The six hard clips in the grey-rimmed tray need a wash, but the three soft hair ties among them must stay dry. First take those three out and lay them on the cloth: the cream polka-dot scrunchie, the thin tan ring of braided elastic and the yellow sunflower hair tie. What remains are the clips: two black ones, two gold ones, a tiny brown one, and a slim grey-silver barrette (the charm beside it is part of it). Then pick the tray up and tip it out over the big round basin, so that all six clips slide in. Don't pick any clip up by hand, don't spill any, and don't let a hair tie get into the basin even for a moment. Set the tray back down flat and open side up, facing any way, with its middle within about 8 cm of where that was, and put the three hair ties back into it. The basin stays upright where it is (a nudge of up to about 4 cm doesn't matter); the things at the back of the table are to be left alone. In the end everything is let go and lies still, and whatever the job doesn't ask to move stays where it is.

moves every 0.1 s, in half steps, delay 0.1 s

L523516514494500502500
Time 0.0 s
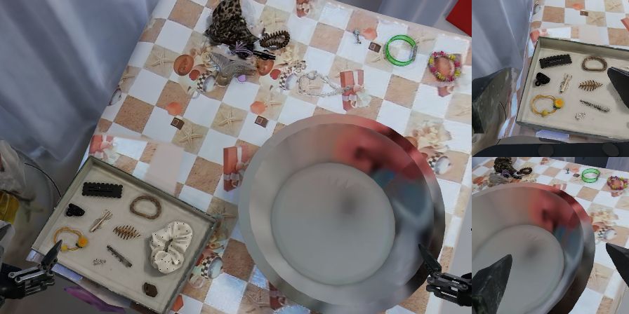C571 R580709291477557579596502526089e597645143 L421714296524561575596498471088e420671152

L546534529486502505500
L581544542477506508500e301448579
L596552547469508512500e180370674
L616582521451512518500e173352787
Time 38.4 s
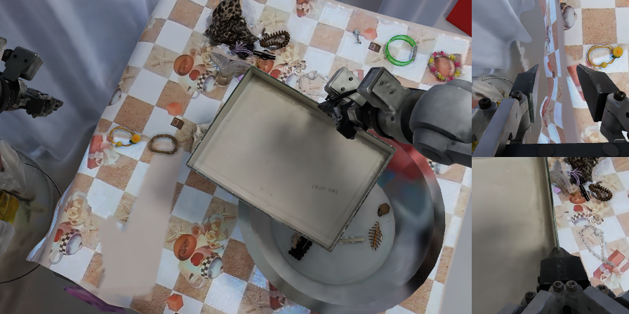C571 R531718344461580545561487578003e616597271 L417726359518591537591499458035e370613259

R365534434483498513498
R358522458489490509498
R359518470492486507498
R358510477496482504498
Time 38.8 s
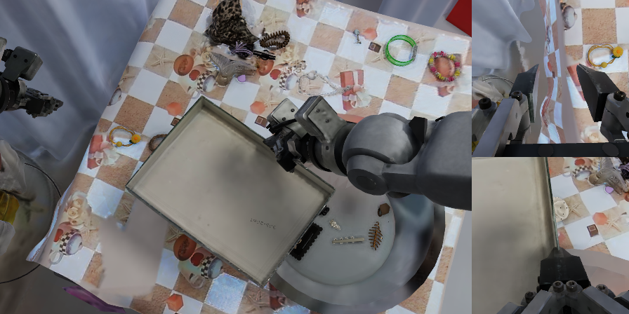C571 R504723334453581535559499581003e605604283 L417726359518591537591499458035e370613259

R360506480498480502498
R358502479498482500498
R358502479500484500498e408536551
R364524472500486502498e409556545
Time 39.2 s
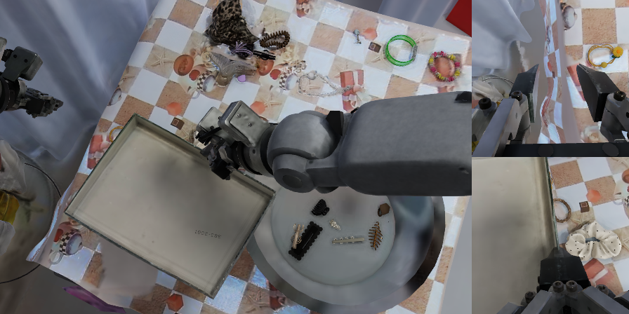C571 R480724331450581529550499587003e589608293 L417726359518591537591499458035e370613259

R371548468498492502498
R412592471
R442620480
R485624489e466600503
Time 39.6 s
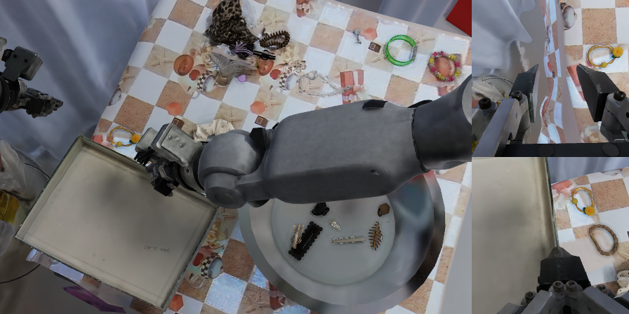C571 R456739326447581527545500589003e572623300 L417726359518591537591499458035e370613259

R499608492e482588495
R502578496
R500556496
R498536498
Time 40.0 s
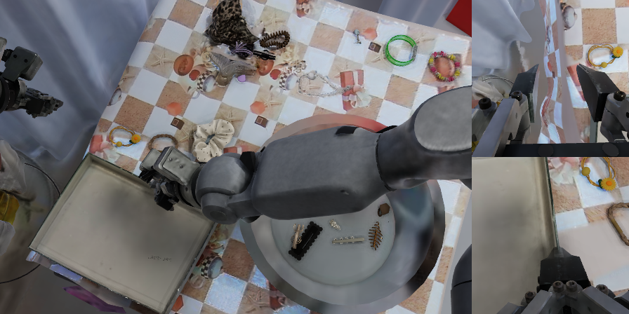C571 R456754325448581527545500589003e567635300 L417726359518591537591499458035e370613259

R500526498
R500514498
R500508498
R500504498
